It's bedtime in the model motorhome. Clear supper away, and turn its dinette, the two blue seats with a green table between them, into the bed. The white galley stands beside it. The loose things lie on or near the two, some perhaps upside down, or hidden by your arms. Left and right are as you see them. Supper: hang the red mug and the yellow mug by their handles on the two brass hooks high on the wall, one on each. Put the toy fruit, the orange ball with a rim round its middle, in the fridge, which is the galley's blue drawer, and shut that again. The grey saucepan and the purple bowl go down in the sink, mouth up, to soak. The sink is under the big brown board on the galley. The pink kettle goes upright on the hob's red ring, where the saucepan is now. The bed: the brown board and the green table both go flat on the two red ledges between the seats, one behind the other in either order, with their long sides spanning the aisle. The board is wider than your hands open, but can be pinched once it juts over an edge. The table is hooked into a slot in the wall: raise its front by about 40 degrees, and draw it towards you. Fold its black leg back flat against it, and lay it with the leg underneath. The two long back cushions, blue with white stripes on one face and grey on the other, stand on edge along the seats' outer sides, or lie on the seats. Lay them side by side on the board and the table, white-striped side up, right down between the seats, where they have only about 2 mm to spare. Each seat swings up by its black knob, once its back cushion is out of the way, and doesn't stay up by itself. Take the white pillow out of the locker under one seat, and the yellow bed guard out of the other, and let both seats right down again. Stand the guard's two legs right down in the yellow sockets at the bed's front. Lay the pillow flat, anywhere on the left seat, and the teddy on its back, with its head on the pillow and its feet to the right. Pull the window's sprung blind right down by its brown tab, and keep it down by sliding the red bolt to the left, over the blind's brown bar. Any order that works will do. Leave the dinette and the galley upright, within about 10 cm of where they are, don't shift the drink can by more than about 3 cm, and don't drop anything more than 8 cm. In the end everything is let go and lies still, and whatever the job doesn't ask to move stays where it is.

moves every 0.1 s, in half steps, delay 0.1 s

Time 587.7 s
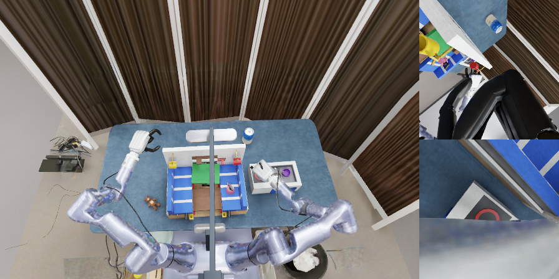C560 R567803375495599514428487568057e618716296 L441753397587545522511439579051e399704308

R446456473529488492500
R456454476528486489500
R458460472528486485500
R453468470528486485500
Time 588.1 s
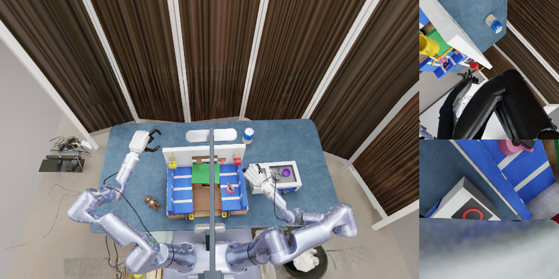C560 R556793370503593535419481556057e619720294 L441753397587545522511439579051e399704308

R447494462521486484500
R445512459518488482500e499574488
R453516465511492487500e497568487
R458526468506494492500
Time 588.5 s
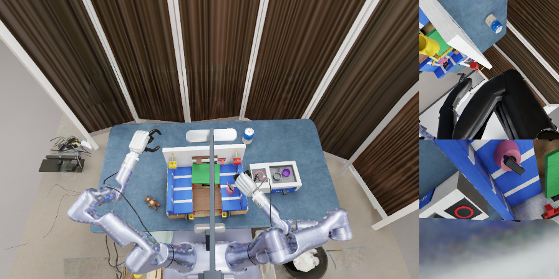C560 R546792363512585552411485544058e619731292 L441753397587545522511439579051e399704308

R456538467506496487500
R455542464504496487500
R469530473499498493500
R477526479501498494500
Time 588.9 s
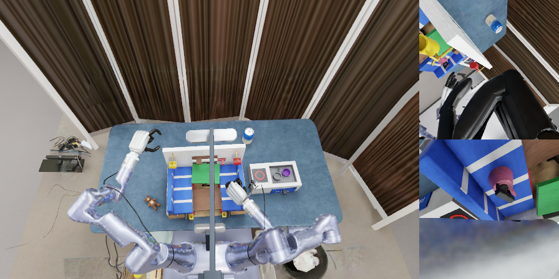C560 R537798357518581557408492539058e616745291 L441753397587545522511439579051e399704308

R476524481501498494500
R476524481501498494500
R483518485
R487516487500500496500
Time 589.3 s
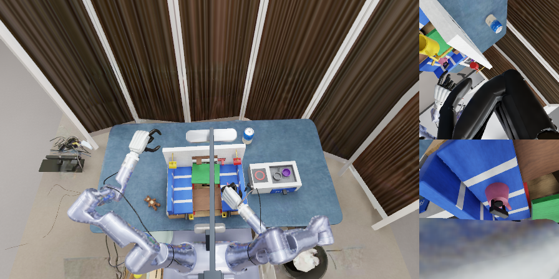C560 R532802353521579558407496538058e612752291 L441753397587545522511439579051e399704308

R491512491
R490512493499500497500
R492512494
R491512491501498498500
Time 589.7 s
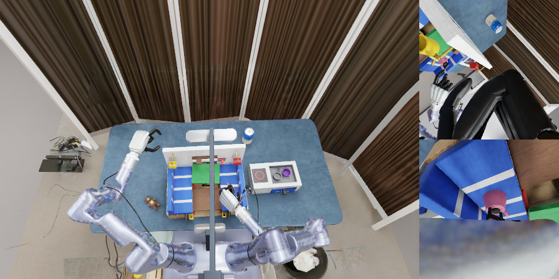C560 R529805351523578559407499537058e610756290 L441753397587545522511439579051e399704308

R493510492
R496506496501500498500
R499504497
hold
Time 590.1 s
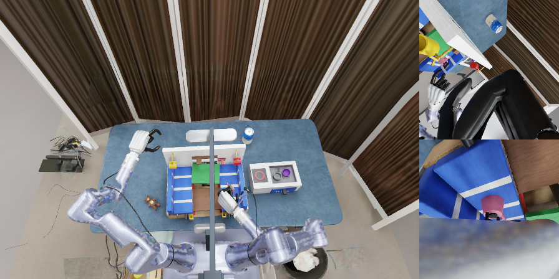C560 R528806350523577560407500536058e609758290 L441753397587545522511439579051e399704308

hold
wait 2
R503516526
R503532553
R500526549
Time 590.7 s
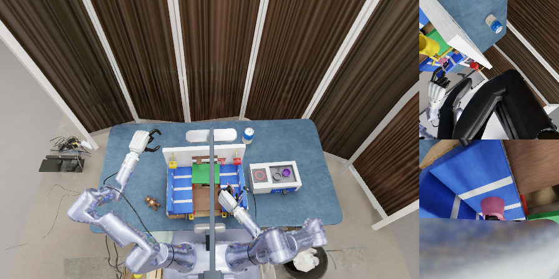C560 R529809353523577559407500537058e608759291 L441753397587545522511439579051e399704308

R499530529
R501536516
R503528513
R497510505501498498460
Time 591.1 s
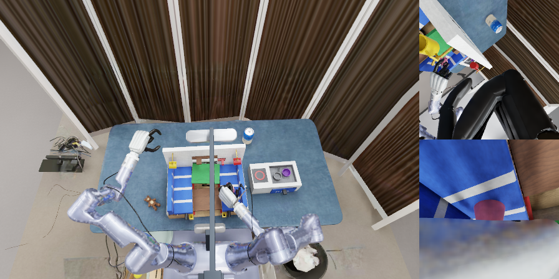C560 R530816359524577559407500537058e606760294 L441753397587545522511439579051e399704308

R496500503501498498460e499504493
R497498501500500500464e500504491
R500498500499500502466
R498498499501500503466
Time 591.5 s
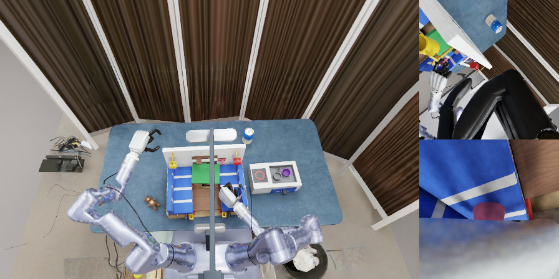C560 R529817359524577559407500537040e606760294 L441753397587545522511439579051e399704308

R499498502503500499466
R500470500
R500440500
R501456503
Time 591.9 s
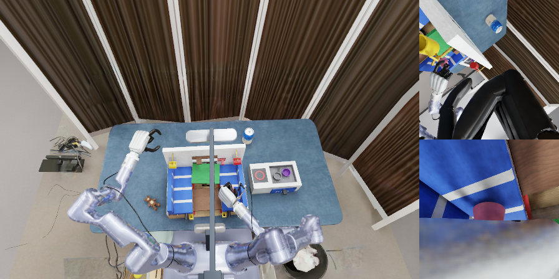C560 R529812359524576560407501536040e607759294 L441753397587545522511439579051e399704308

R501488503
hold
hold
hold
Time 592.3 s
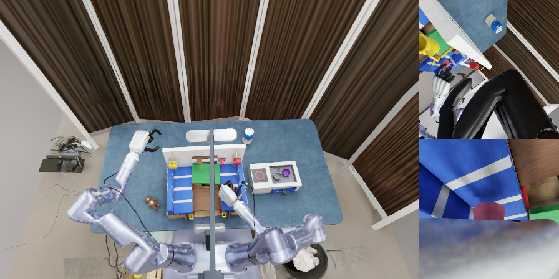C560 R529809359524577560407500537040e608757293 L441753397587545522511439579051e399704308

R510472498515500505490
R519448494528502512490
R540442500533502510490
R552442508531500509490
R563466522517500502490
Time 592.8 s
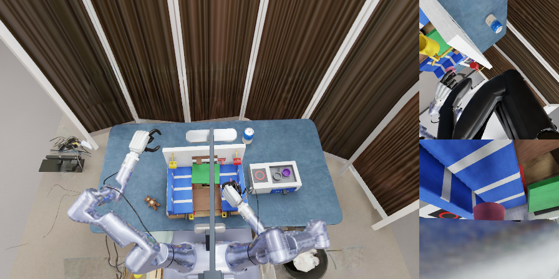C560 R534799359518567572408486536040e611756289 L441753397587545522511439579051e399704308

R563492530503498495490e526448502
R563498536496498494490e524446505
R563504536495500493490
R563508536493500492490
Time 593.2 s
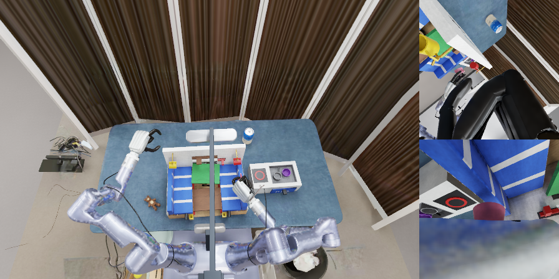C560 R547797365518566573408486535040e616745289 L441753397587545522511439579051e399704308

R561510535490500493490
R560514537490504493490
R561520535488510492490
R547518526489510495490
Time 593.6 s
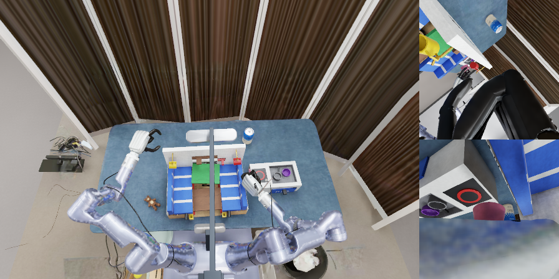C560 R559800373522571567408493538040e618736293 L441753397587545522511439579051e399704308

R546524525488516496490
R547536526486524497490
R538544523487520500490e496528496
R520548519492512503490e493536496
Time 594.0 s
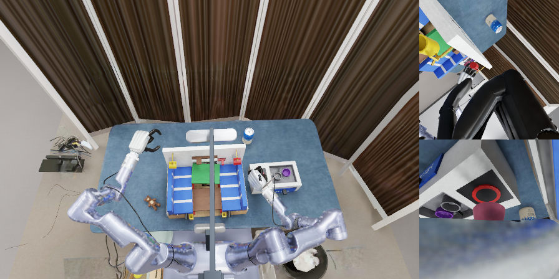C560 R569806378533575557413499550040e618736294 L441753397587545522511439579051e399704308

R516544513497506501490
R509538509
R503526508
R499520506
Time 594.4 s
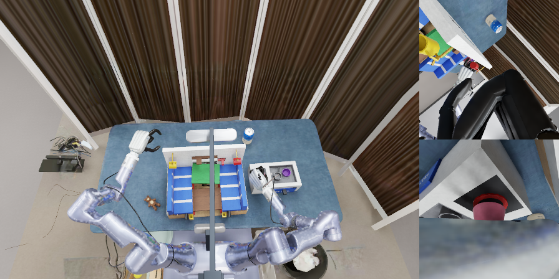C560 R572814381534577554416500554040e616741294 L441753397587545522511439579051e399704308

R498510504500500500526
R497502501500500500526
R498500499500500500520
R498500499500500500505
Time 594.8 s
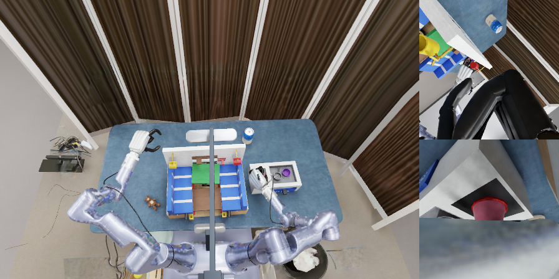C560 R572816381535577554416500554051e616743294 L441753397587545522511439579052e399704308

hold
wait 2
R496486494
R492470489
R496460489
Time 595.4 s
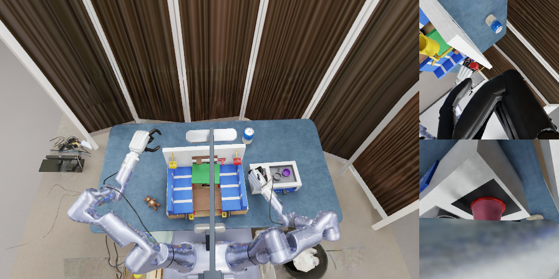C560 R571814381534577554415500553052e616742294 L441753397587545522511439579052e399704308

R499460488
R502478492
R504496497
R505502498
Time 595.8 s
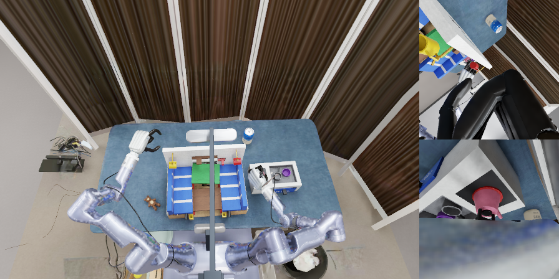C560 R570808379534577554416500554052e618738292 L441753397587545522511439579052e399704308

hold
hold
hold
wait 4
R478490491504486493480
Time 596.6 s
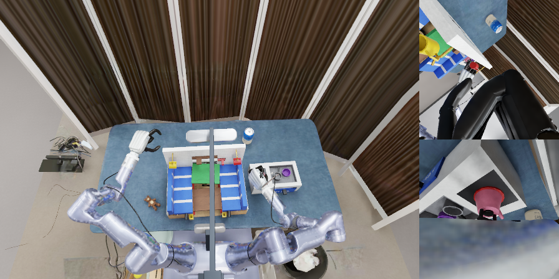C560 R571808379534577554416500554052e618737292 L441753397587545522511439579052e399704308

R455478482509470487480
R442474478510464485491
R444472478510464485500
R443472480510466485500
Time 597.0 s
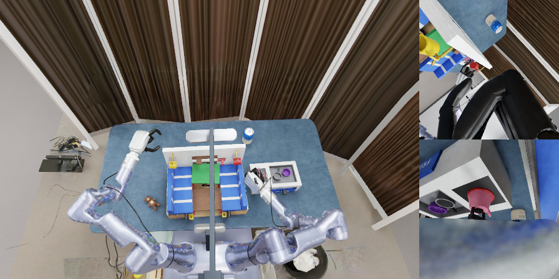C560 R563804375530571564407506537038e618733294 L441753397587545522511439579052e399704308

R443472480513466484500
R442474478510464485500
R444474478510464485500
R445472479513464484500e494470517
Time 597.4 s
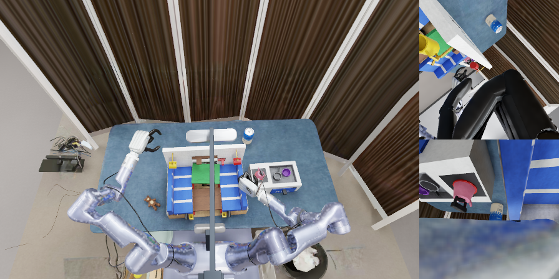C560 R551799371520563575402515514038e618726298 L441753397587545522511439579052e399704308

R444474478510466485500e494470517
R443474480511466483500
R441476479513466482500
R442486478514468480500
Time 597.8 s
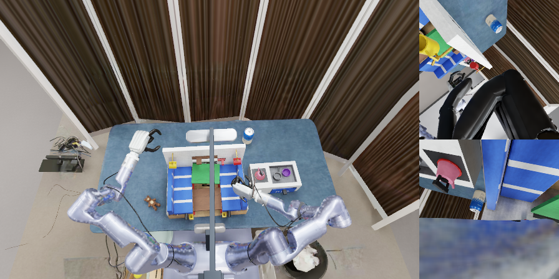C560 R540794366507555583404526491038e616720302 L441753397587545522511439579052e399704308

R440492477514470480500
R440498477515472479500
R439502478516474477500
R439510478516476477500
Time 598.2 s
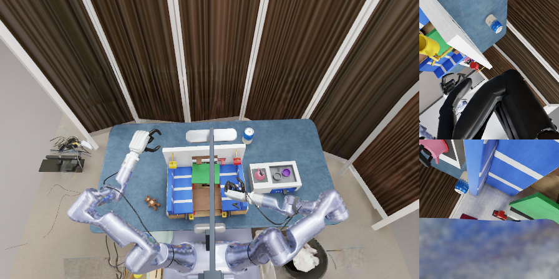C560 R529793362497544590413544476038e613718307 L441753397587545522511439579052e399704308

R437516478518478478500
R437522478518480478500
R440524477516482477500
R441524479514482476500
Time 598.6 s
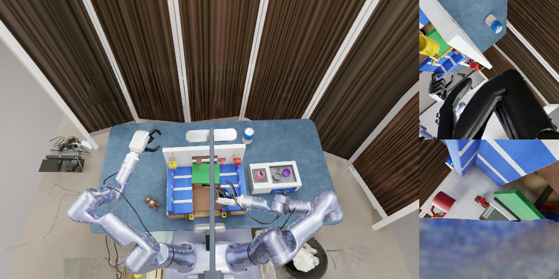C560 R516796357489531594428563471038e612727307 L441753397587545522511439579052e399704308

R445522481516482477500
R449520490520482474500e467576508
R451520495520482474500e458552530
R452518503524478474500
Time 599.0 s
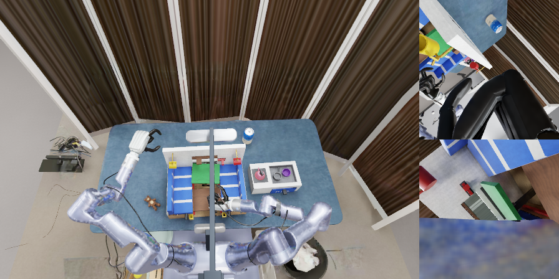C560 R506802354482523596445578471038e609747305 L441753397587545522511439579052e399704308

R455522504521480472500
R462524510522482471500
R462522512521482472500
R469526518519484471500
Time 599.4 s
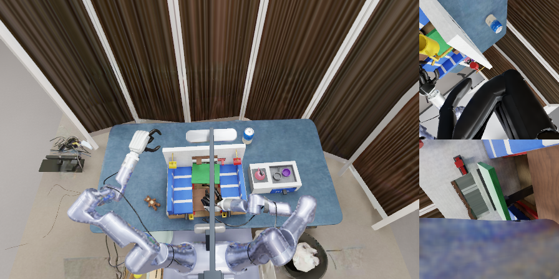C560 R498807356472512595466592478038e599752314 L441753397587545522511439579052e399704308

R468526520519484471500
R468526520519482471500
R468526520519482471500
R471520521516486477500
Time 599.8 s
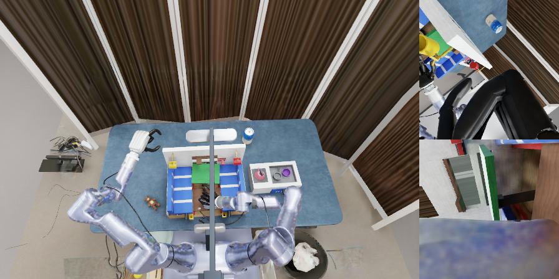C560 R492812361463506593489599489038e587752323 L441753397587545522511439579052e399704308

R474514521511490483500
R479510519508492488500
R484506510504496493500
R487504507
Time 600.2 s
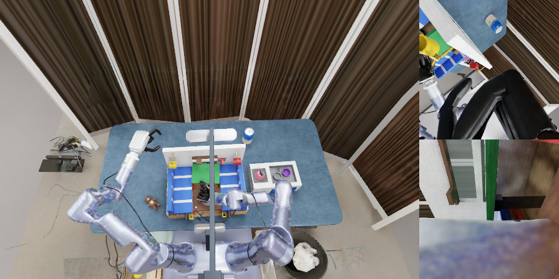C560 R489815365458503591501600497038e579750328 L441753397587545522511439579052e399704308

R487502509
R488502510
R490502511
R490502511
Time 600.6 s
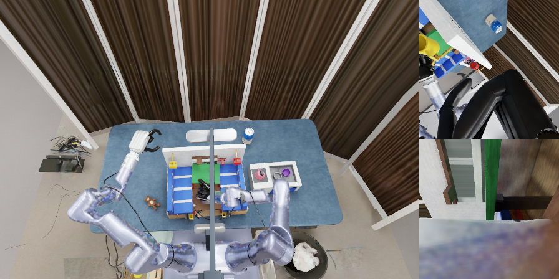C560 R487815368458504591502600497038e577749329 L441753397587545522511439579052e399704308

R500500500
R500500500
hold
hold
